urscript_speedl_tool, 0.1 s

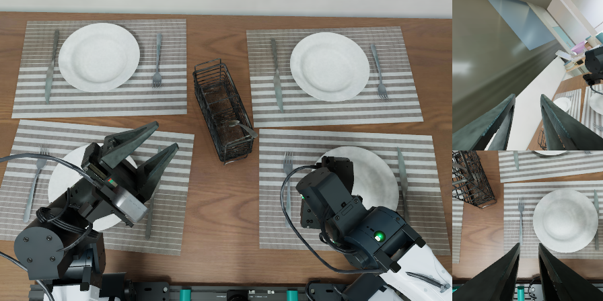R 203 742 164, 1 88 47, 100 2 -6, 27. L -79 488 186, 77 -33 55, 61 64 -47, 39. Camera 907, 2 94 34, 100 -2 0

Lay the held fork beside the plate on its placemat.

halt
